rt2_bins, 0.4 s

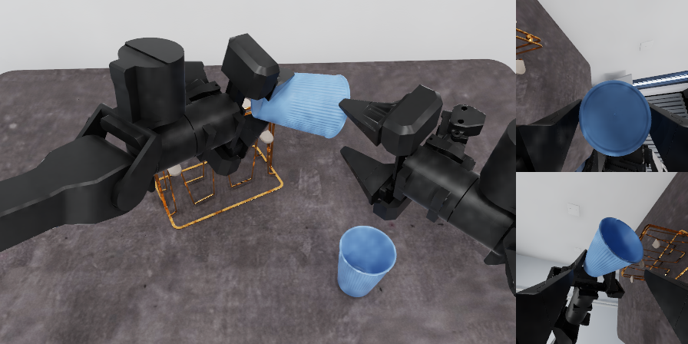R 306 -103 299, 74 67 -3, 13 -19 -97, 86. L 370 -19 303, 64 -75 -17, -8 -29 95, 63. Camera -35 15 623, 65 -2 -76, -3 -100 0

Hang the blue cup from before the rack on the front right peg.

0 124 124 123 97 106 129 0 138 123 121 183 117 130 124
